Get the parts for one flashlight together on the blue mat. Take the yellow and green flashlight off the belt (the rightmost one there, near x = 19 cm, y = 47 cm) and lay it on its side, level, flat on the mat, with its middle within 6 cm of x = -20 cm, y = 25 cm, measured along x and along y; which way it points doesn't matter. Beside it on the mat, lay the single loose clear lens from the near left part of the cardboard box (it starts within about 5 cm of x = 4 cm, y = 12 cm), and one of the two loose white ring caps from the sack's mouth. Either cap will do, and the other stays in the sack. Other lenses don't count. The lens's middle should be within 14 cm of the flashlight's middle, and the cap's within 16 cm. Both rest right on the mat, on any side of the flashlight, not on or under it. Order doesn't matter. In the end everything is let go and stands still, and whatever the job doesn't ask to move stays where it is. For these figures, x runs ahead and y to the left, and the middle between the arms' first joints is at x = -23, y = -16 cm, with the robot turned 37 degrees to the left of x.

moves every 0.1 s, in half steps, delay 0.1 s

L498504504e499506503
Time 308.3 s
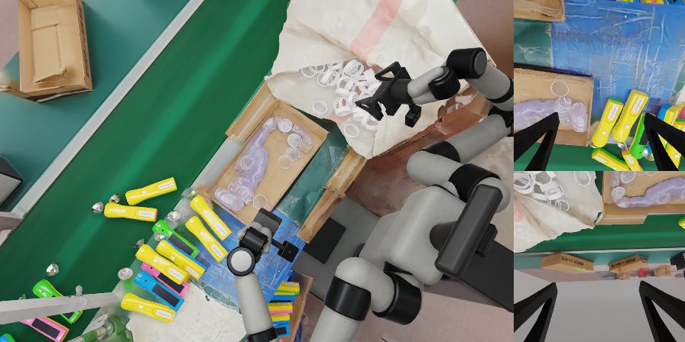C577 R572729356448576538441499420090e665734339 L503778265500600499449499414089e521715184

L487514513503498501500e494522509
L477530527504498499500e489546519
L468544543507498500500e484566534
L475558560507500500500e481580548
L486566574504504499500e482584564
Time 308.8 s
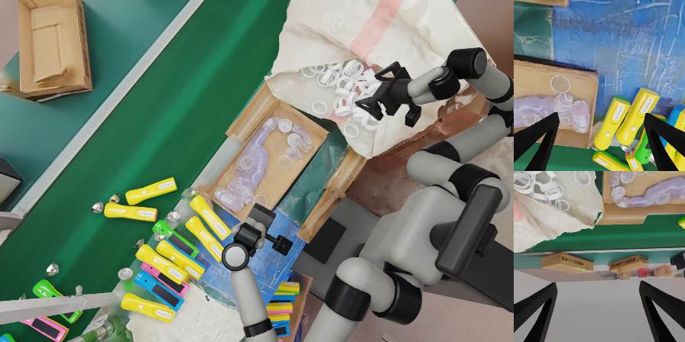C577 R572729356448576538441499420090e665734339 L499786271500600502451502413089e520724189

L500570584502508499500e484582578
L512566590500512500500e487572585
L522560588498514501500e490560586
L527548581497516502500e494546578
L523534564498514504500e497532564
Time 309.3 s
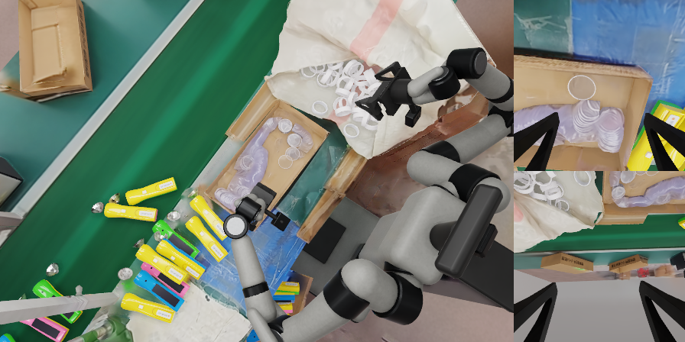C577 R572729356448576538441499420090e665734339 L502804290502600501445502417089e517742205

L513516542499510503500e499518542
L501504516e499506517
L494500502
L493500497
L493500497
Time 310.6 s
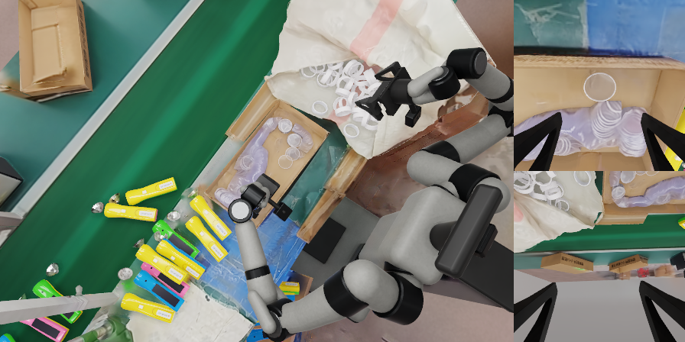C577 R572729356448576538441499420090e665734339 L503809297498600499440498420079e517746214

L513570501502500496488e506510508
L511558502502498496493e501500509
L507538503
L495512511
L504510509
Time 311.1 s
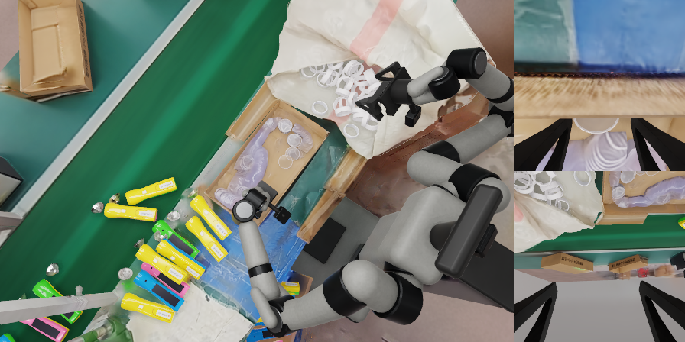C577 R572729356448576538441499420090e665734339 L503822295498600498440498420062e518749216

L504504507503500498477
L505502504502498496477
L505502504502498496487
L505502504502500496492
L505502504503500498492
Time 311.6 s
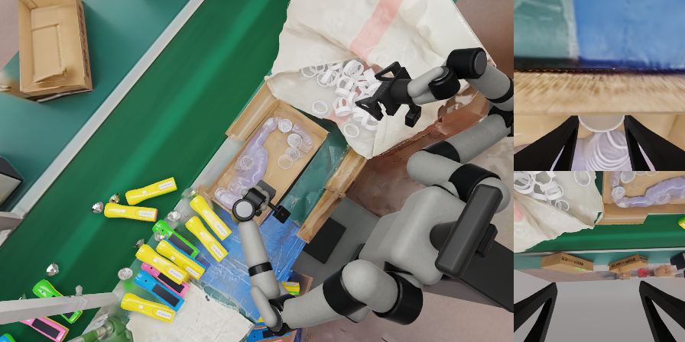C577 R572729356448576538441499420090e665734339 L503823296498600499440498420047e518750216

L505502504503498498492
L505484504
L506466501
L492440488e478446481
L479422475e472426473
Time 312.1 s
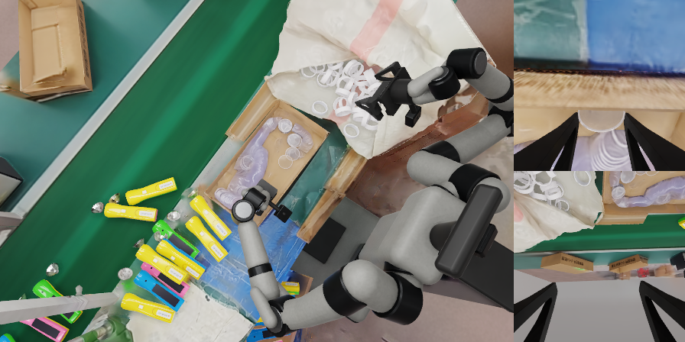C577 R572729356448576538441499420090e665734339 L505820296502600500441501420047e518748215

L464414459499496506490
L463418448499490503490
L471438435498478501490
L473450429498468504490
L478456431498464504490
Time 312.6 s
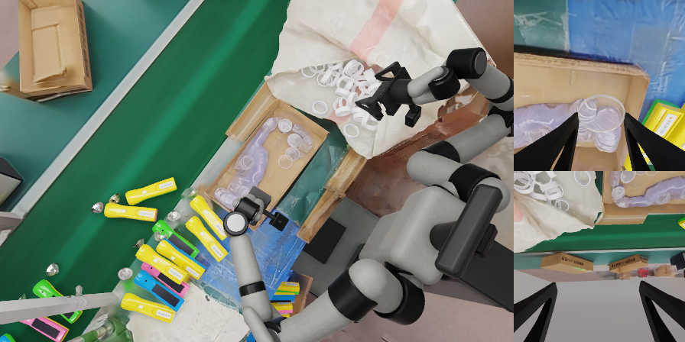C577 R572729356448576538441499420090e665734339 L499802286501600500449501414047e514731204

L482456433498464501490e517418439
L482456433500464500490e520414444
L482452433499464503490
L485454433499464503490
L485454433498464501490
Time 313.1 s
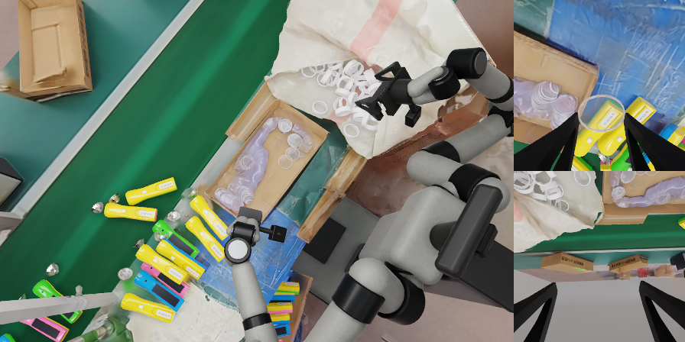C577 R572729356448576538441499420090e665734339 L495792270500600500480500402047e519713190

L485460441498468501490
L489466450500474500490
L497480473500486500490
L501492490
L507498503
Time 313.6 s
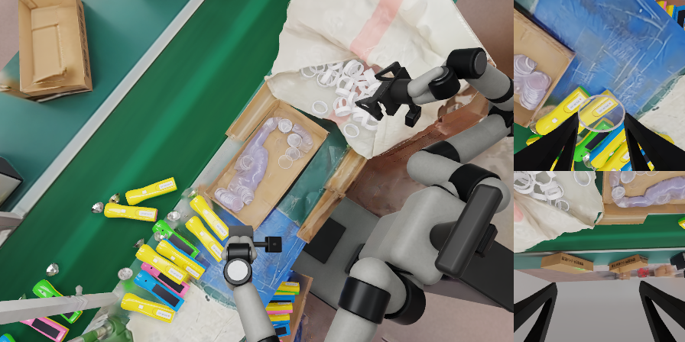C577 R572729356448576538441499420090e665734339 L491784258500600499501499400047e525700183

L508500504
L507498503
L504498502
hold
hold
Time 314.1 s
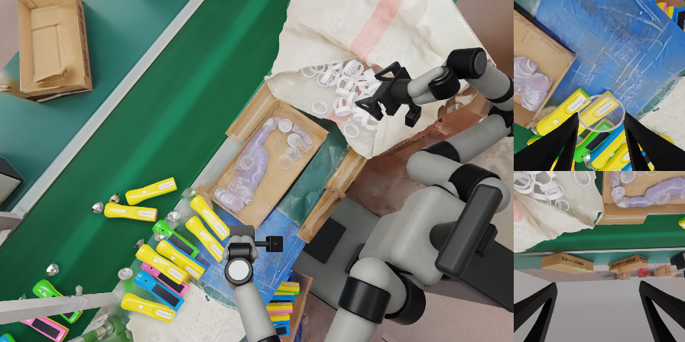C577 R572729356448576538441499420090e665734339 L492784259500600499501499400047e525701183

hold
L496520498502494499490e497508499
L489574491503480498490e491536504
L484636479503466498490e484570505
L496684462499458496490e486594507
L512676456498464497505e492592506
L515620471499478498500e498564504
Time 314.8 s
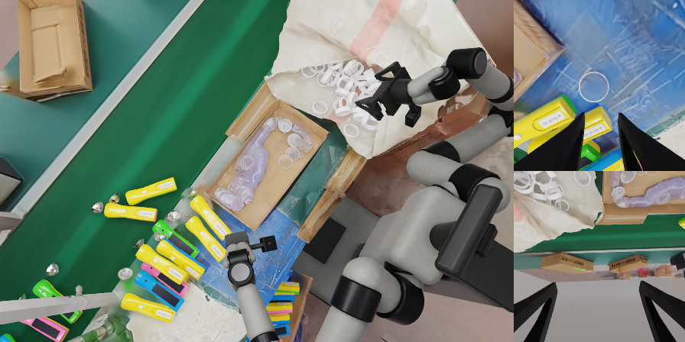C577 R572729356448576538441499420090e665734339 L489809255499600501524501403035e523710184

L500500500500500500500
L500500500500500500500
L489502498
L502522489
L507514493
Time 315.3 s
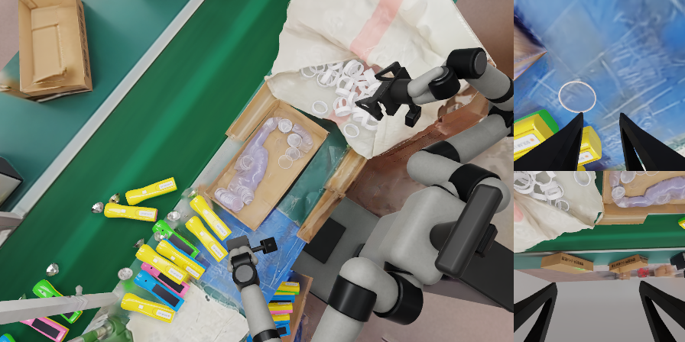C577 R572729356448576538441499420090e665734339 L490817252500600500530500405038e523716185

L497504499
L496504498
L497504499
L493504504501510497505
L493504512502520492505
L489504519501528487510
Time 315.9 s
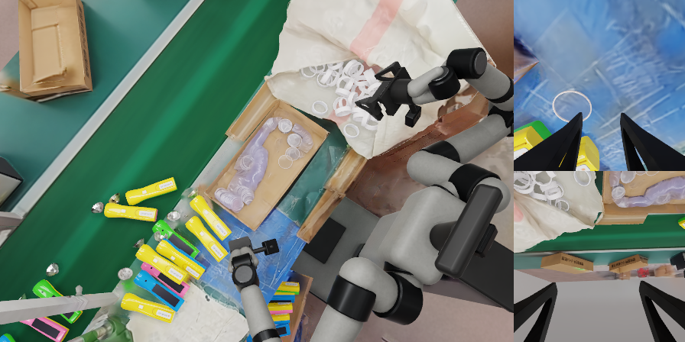C577 R572729356448576538441499420090e665734339 L491819253503600500526500403041e522718185

L492506520500532486507
L492506524500534486511
L490504525500534486507
L491512523500526488507
L495520518500518493500
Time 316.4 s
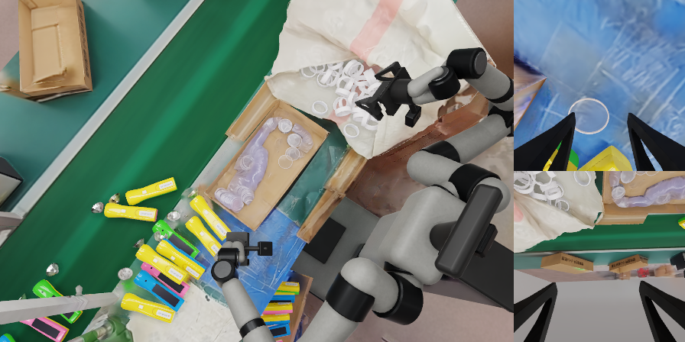C577 R572729356448576538441499420090e665734339 L490821257516599499498499400055e519727191

L500528512499510496500
L502530506
L500522500
L500500500500500500500
L500500500
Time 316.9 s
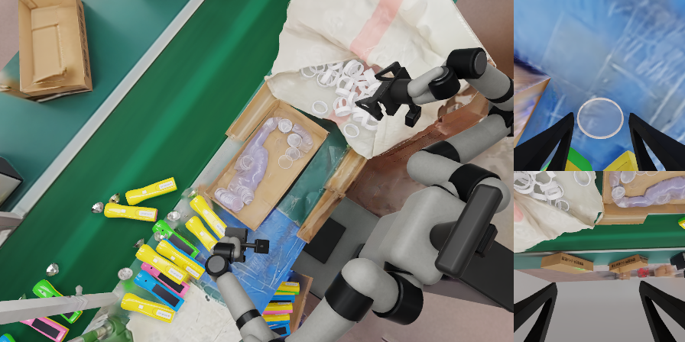C577 R572729356448576538441499420090e665734339 L489824260518598499492500400058e518732196

hold
hold
hold
L501502497500500500480
L501502497500500500480
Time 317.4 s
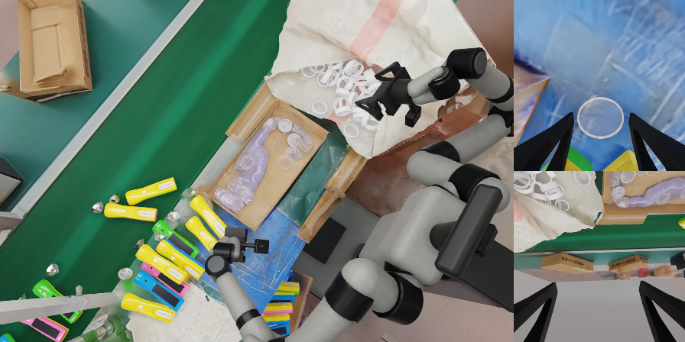C577 R572729356448576538441499420090e665734339 L488824260518598499492500400054e518732196

L502502499500500500490
L502502499500500500492
L502502499500500500492
L502502499500500500492
L499486496500496500490
L497468492
L501470480499482498490
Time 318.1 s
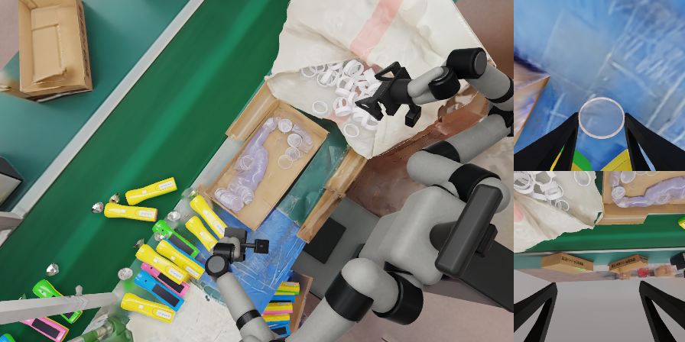C577 R572729356448576538441499420090e665734339 L489824260518598499493500400048e518731195

L502480474498470501490
L503490479498478501490
L505494482498482501490
L507496486499480498490
L511498483499480498490
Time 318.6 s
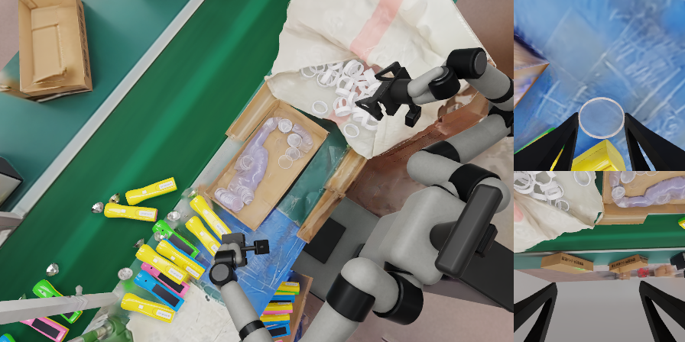C577 R572729356448576538441499420090e665734339 L488820256516599502512500401048e520725190

L507498481499484498490
L510498486500486500490
L507498488500486500490
L509498489499486498490
L507498488499486498490
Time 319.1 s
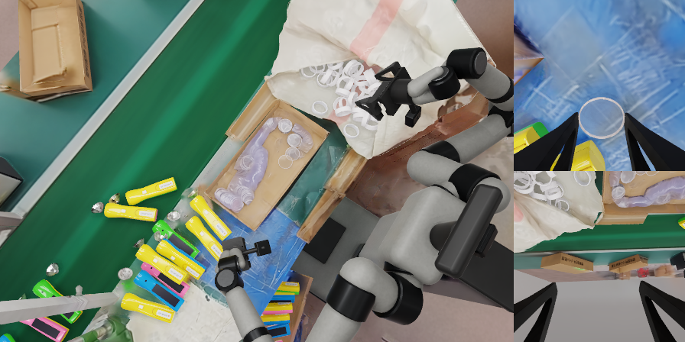C577 R572729356448576538441499420090e665734339 L489820253515599504527500404048e521721187

L507498493501492497490
L505498497
L504498499
hold
hold
L502510499
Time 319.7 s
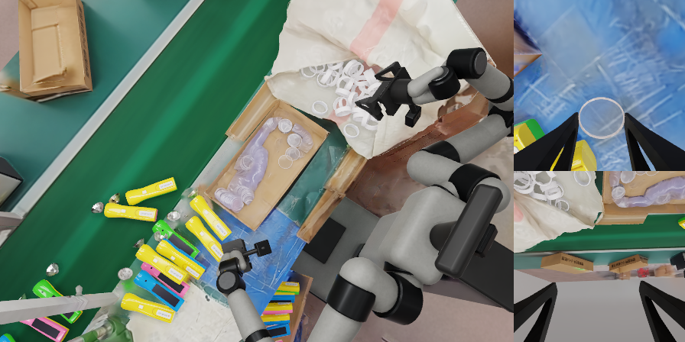C577 R572729356448576538441499420090e665734339 L490820252516599505532500405048e522720186

L503520501
L504524502
L499524503
L498514504501500502514
L498506504501500502514
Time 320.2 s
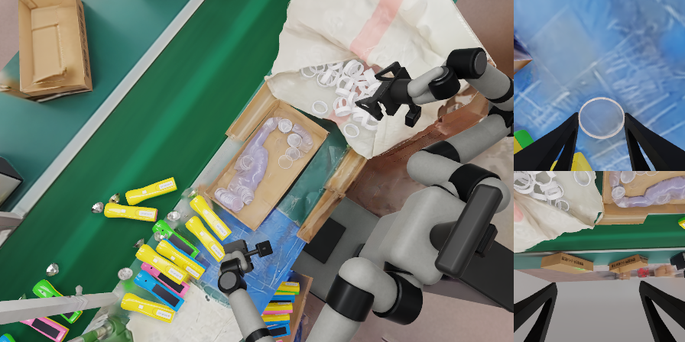C577 R572729356448576538441499420090e665734339 L491824251517598505532499405048e522722187

L498500504501500502511
L498500504
L497500502
L497500502
hold
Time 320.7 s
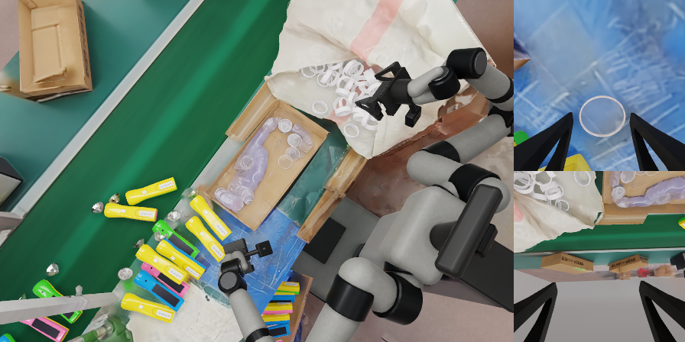C577 R572729356448576538441499420090e665734339 L491824251517598505532500405060e522722187

L498480501
L499458503
L491432508
L478414510
L468408516
L460402526
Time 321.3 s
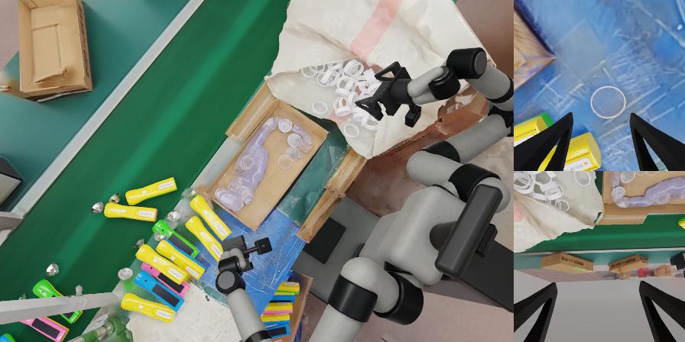C577 R572729356448576538441499420090e665734339 L490813254517598506532500405060e522716186

L458400530
L463402534
L469416530
L475428528
L487462513
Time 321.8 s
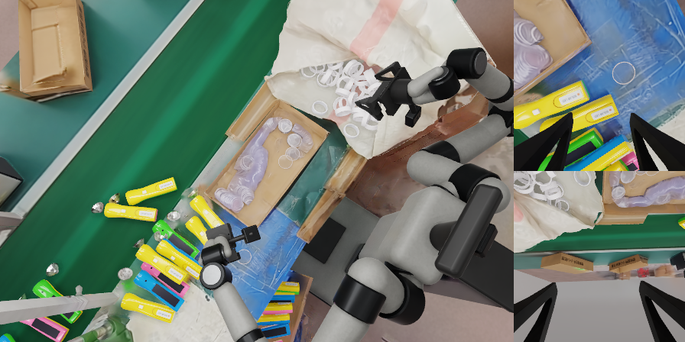C577 R572729356448576538441499420090e665734339 L481791261516598506532500405060e520709188

L492486503
hold
hold
hold
hold
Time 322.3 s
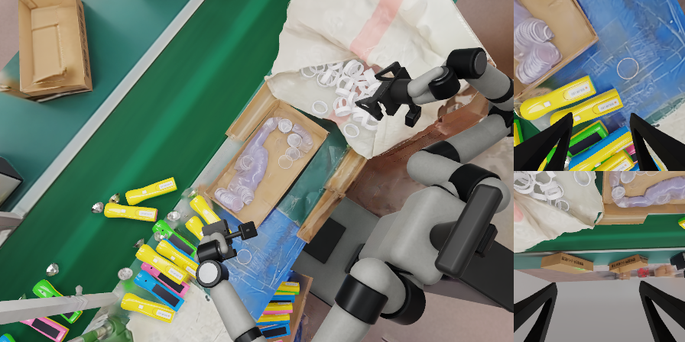C577 R572729356448576538441499420090e665734339 L479787263515599506532501405060e520709188

hold
hold
hold
L495500503e498504504
L479506512502500506500e494514509
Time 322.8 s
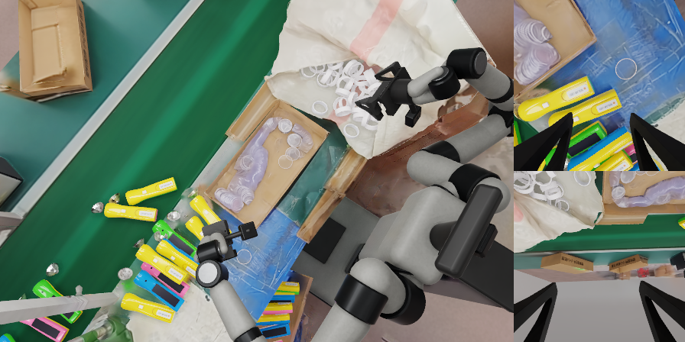C577 R572729356448576538441499420090e665734339 L479787262516599505532500405060e519709189

L456516524503500515500e487526516
L434522538505498523500e483538525
L422530552510496527500e480550535
L409530565511494531500e478560543
L403532571512492533500e479566552
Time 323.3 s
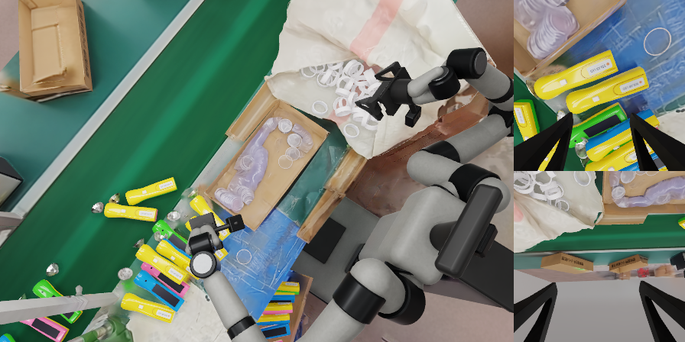C577 R572729356448576538441499420090e665734339 L464791269499600508533508406060e516717195

L406534579515492533500e482572560
L410532581513492534500e486572566
L415532582512492533500e491570573
L425530586514492532500e496568577
L436530581513492530500e501562578
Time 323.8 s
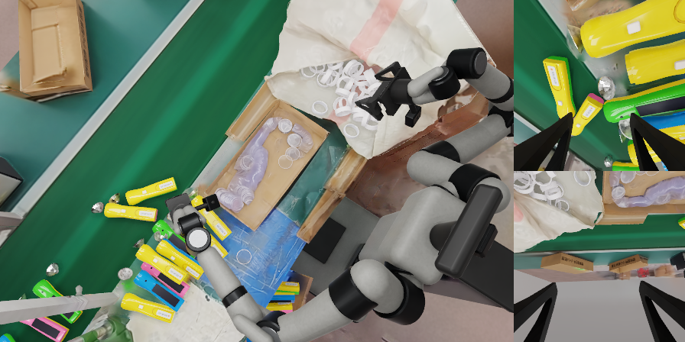C577 R572729356448576538441499420090e665734339 L439798286468594515535526410060e512733210

L451530575510494527500e507556577
L464530572507494522500e511550574
L474526565506496520500e513542571
L485522560507498517500e514532561
L493518550504498514500e513524549
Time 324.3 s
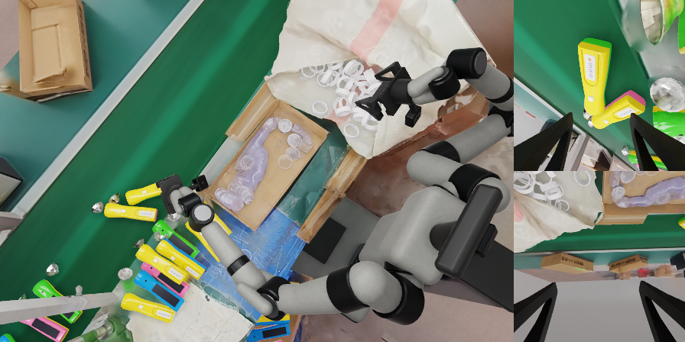C577 R572729356448576538441499420090e665734339 L428804302449584517533537413060e514745227

L495514537502498511500e510518537
L498506526504500507500e507510522
L498502511e503506508
L496500501
L496500498
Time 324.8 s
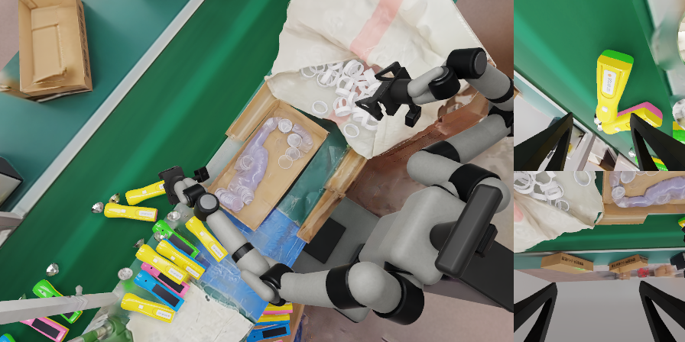C577 R572729356448576538441499420090e665734339 L427807308444581518532540414060e515748234

hold
hold
hold
hold
hold
hold
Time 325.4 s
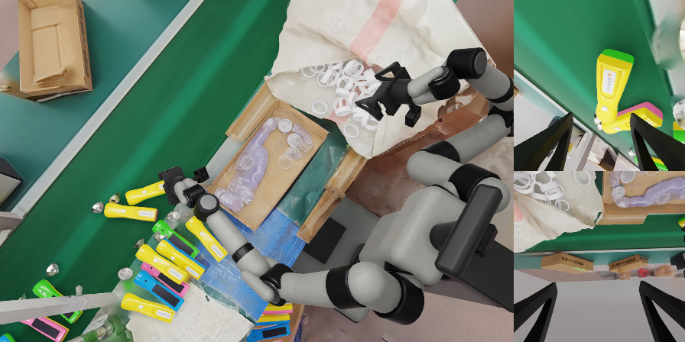C577 R572729356448576538441499420090e665734339 L427807308444581518532541414060e516749234

hold
R499500503e500500500
R497504507496504501500e498502501
R493506514489508502500e496502505
R489508524485512503500e494504509
R488510532482514505500e492504510
R485514539477518505500e492506510
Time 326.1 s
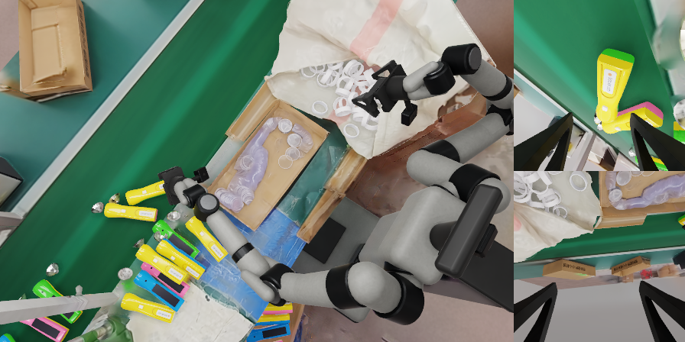C577 R570732358449579534437492423090e664735340 L427807308444581518531541414060e516749234

R481520544473520506500e491506511
R478524546470522505500e487508513
R477530549470526505500e486508514
R476534551469528504500e486508514
R476542551466528503500e484508515
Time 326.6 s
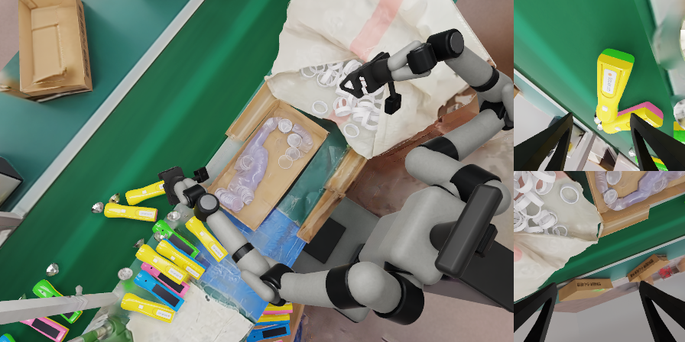C577 R565740369453585522424473441090e661737344 L427807308443580518531541414060e516749234

R475550553465530501500e482510517
R473554549465530501500e482510517
R472560545466530499500e480508518
R474566541467530498500e479508516
R477574534470530494500e481508515
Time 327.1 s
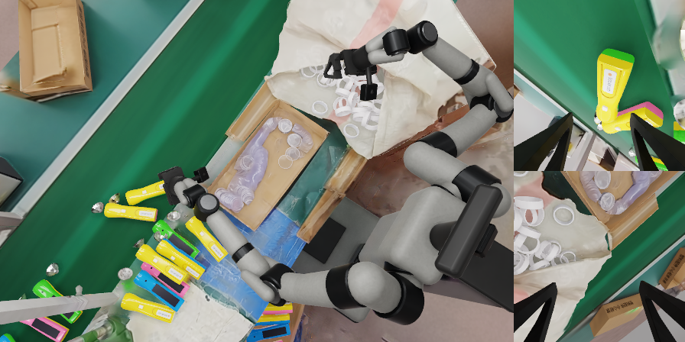C577 R559756380458591505412461474090e657739348 L427807308443580518531541414060e516749234

R479578530471530493500e480508513
R481580522472530490500e480506513
R484580515473528489500e480506513
R487580509478526488500e479506512
R491578504480524487500e481504510
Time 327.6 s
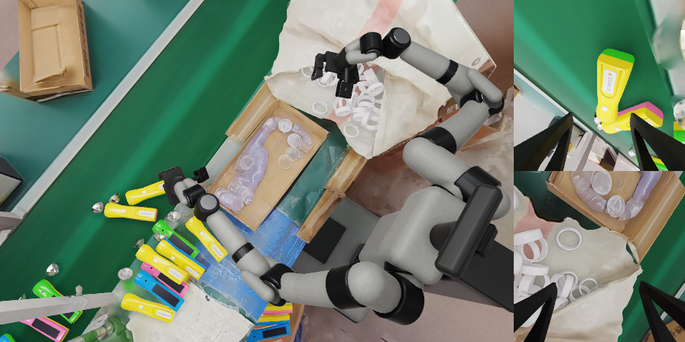C577 R554779384467594489406468507090e652741351 L427807308443580518531541415060e516749234

R493576497481522486500e482504509
R497572495486520486500e482502509
R499566491488518486500e486502507
R502558489491516487500e486502507
R502550489492512488500e487502506
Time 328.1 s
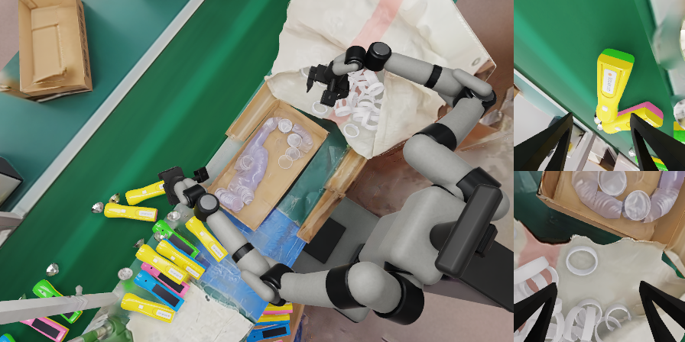C577 R554799381478595479405485528090e648741353 L427807308443580518531541415060e516749234

R503542491493510490500e489500505
R504534495496508491500e491500504
R502522496498506494500e492500503
R500512500e496500501
R498504504e498500501
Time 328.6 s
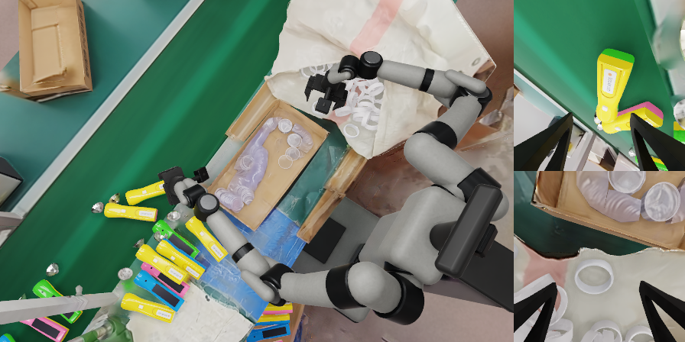C577 R556808378485596475406494534090e646742354 L427807308443580518531541415060e516749234

R499502506
R499500503
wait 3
R508514509501500497490 L500526500
R514528514501500494490 L500554500
R514544510499500496487 L503576505
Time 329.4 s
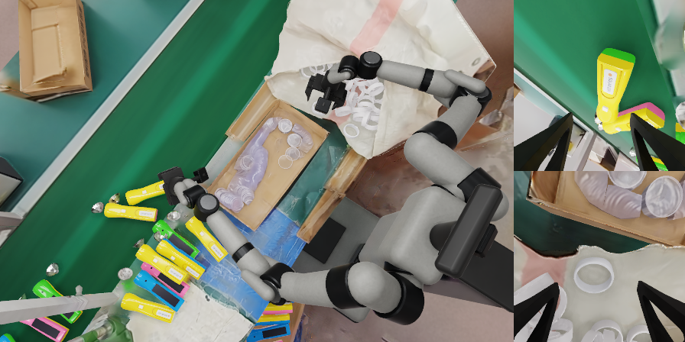C577 R557810379486596476406495535082e645742354 L426810308443580518531542414060e516748236

R506546501499498498494 L504574517
R499538496500500500495 L504550524501502497492
R496530493e492508498 L502524532502504499492
R494518494e494502502 L508514526501504497495
R497514499 L511512517
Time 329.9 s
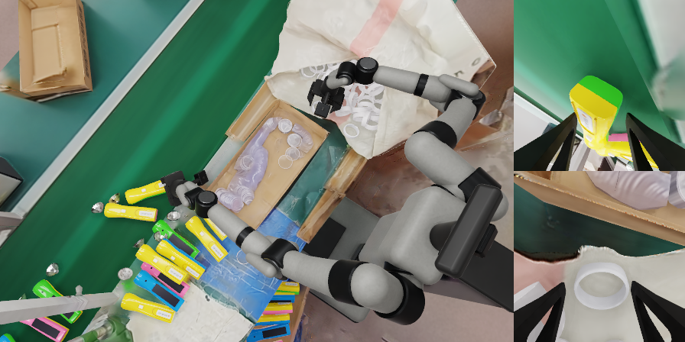C577 R558820379488596476406497535071e643745353 L424822309442579518531541414051e517746250

R498506501500500500475 L509508506501500497477
R499504498500500500475 L503502505502500499477
R502504499500500500488 L504502502499500498484
R502504499500498500493 L503504498499500498483
R501502497500498500493 L504502502500500500483
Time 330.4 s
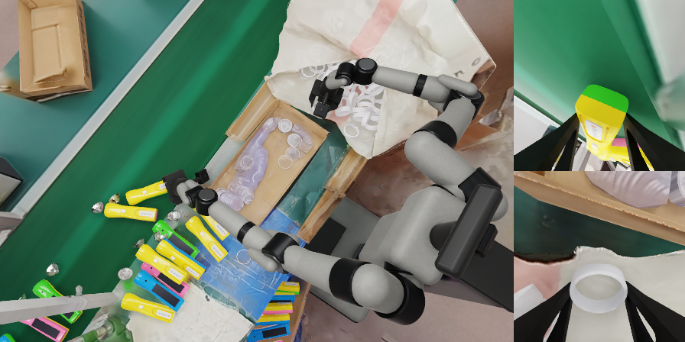C577 R557820379487596476406496535054e643746353 L425823310443580518531541414046e517745253

R502502499500500500493
R503492501 L503484498
R502482503 L508466497
R505470504 L504446488e480498422
R502456506 L489430476e484502417
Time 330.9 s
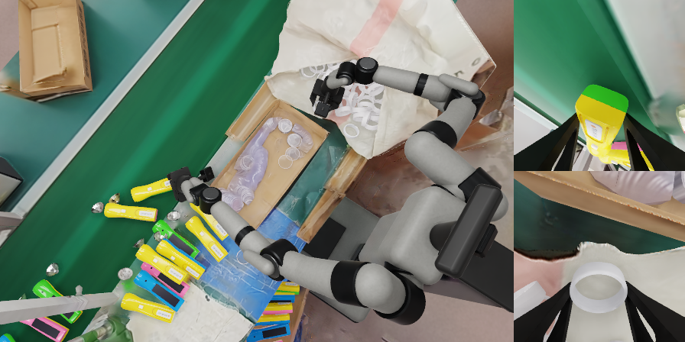C577 R558819380488596476407497535054e643744354 L430822312445582519531541414046e516743247

R499448498 L504424462
R495444489 L529434452
R491454475498494497490 L536442445498496501490
R486464471498492497490e496468512 L534460435496494501490
R483464471499494498490e494470513 L537466437496496501490
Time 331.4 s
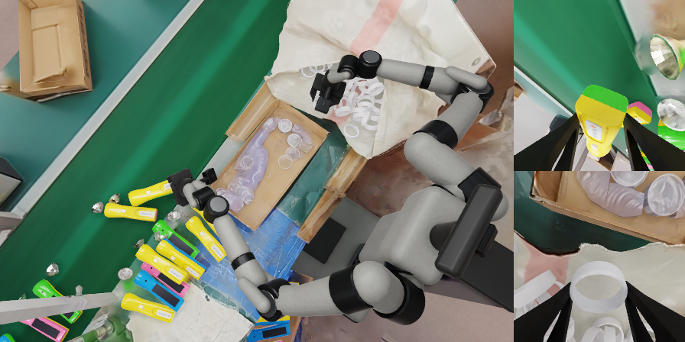C577 R556808378488596476406497534054e645738356 L434804305443580519531542415046e513741225

R487470484 L523478463
R483472482501494502504 L523472466
R479472471500492500500 L535464458499496498490
R472464461500490500490 L544454450
R480476477501494502490e491482508 L521474462
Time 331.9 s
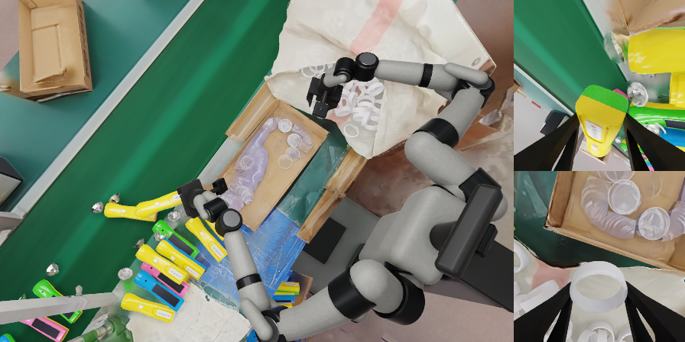C577 R552802372489596475404497529054e644735358 L444797296444581518532541415046e514735210

R483478478500492500490e489480509 L521474462498496501490
R480472473500492500504 L536466460
R472460468501490502500 L546456450
R480474477501492502490 L522472464
R485480477500494500490 L521474462498496501490
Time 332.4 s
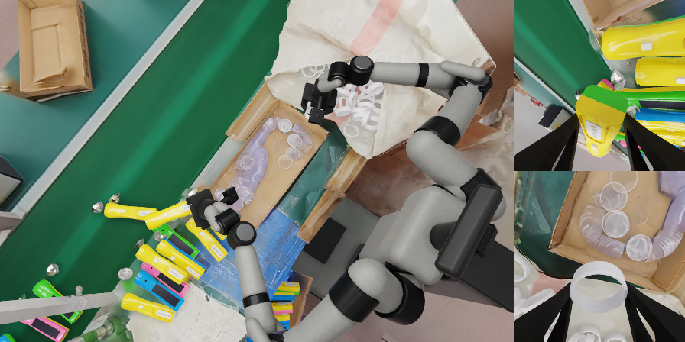C577 R547795365490596475403496522054e641732359 L452789287443581517533541415046e516727199

R480474470500492500490e482480509 L537464461
R474468460500488500504e476476511 L546454453498496501490
R479468483503494501500 L521470467
R477468487504494502490 L521468467
R479470471500492500490 L534460461
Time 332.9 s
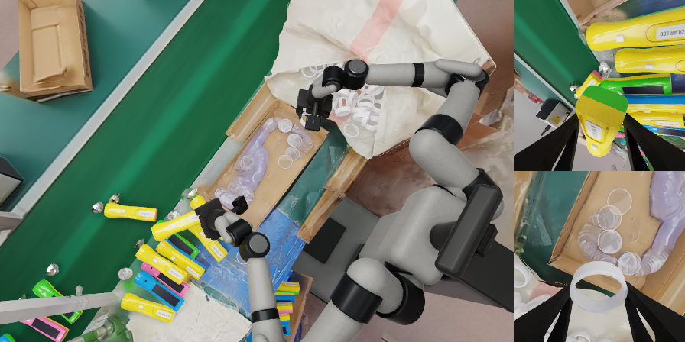C577 R543791359493596474401497516054e637730360 L460783279443581515535541416046e519717191

R472468458498488501490e476482507 L543450453498498501490
R481476474501492502504e481468508 L519462471
R478470485504494502500 L522464471
R475466480501494502490 L536458467502498503490
R474466464500490500490 L542450455e548412478
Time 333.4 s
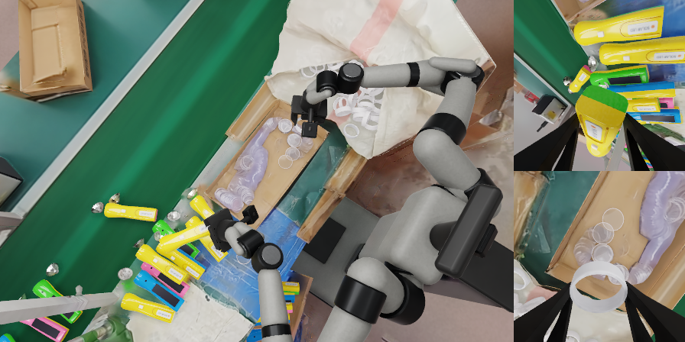C577 R538785351494596474400496509054e633727362 L468776271444582514537539416046e524706185

R483480475500494500490e480472506 L517462472e532436491
R482476476501494502504e478464507 L514452474502498506490
R480468480501494502500 L517444475504498507490
R476466482501494502490 L531458463
R483476478500494500490e478478503 L523460473
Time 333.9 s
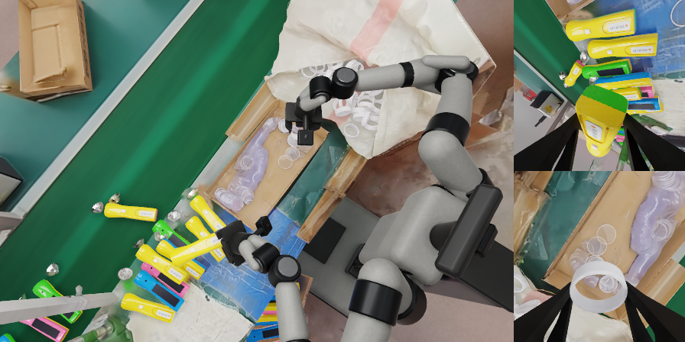C577 R533779344496596473400496502054e628724362 L477769262444582513538539416046e533691181

R491490487e485468503 L506464491502500506490
R491486497501498502504 L506470494
R487482499 L512476492
R491486489498498501490 L514478488
R493490490e488476500 L507476493
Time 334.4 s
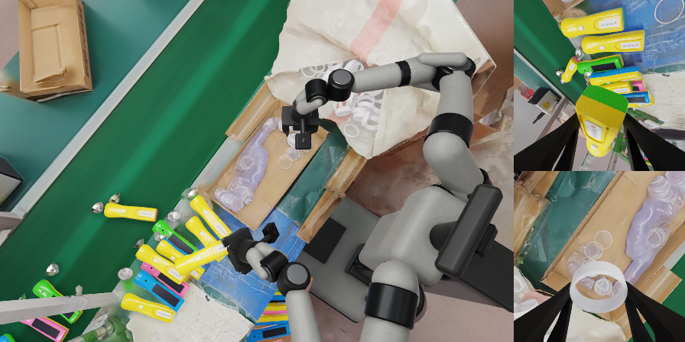C577 R531777341497596474400496499054e624721363 L481764257443582512539539416046e541684179

R496492493499498498490e490468499 L507480496
R493488497500498500504 L505482497
R493486500 L506486498
R496490493498498501490 L506484498
R497492492 L508486497
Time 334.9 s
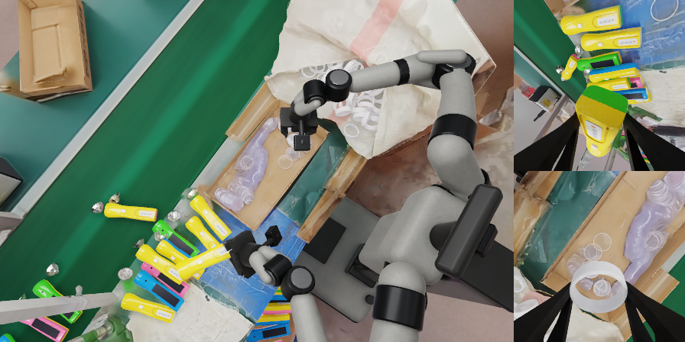C577 R531776339498596473400497498054e622717363 L482761255443581512539539416046e545682177

R494492492e493480500 L506486498
R497494495500498500504e494480499 L503488501
R496492498 L502490503
R497492499499500503490 L501492504
R499496498 L501494504
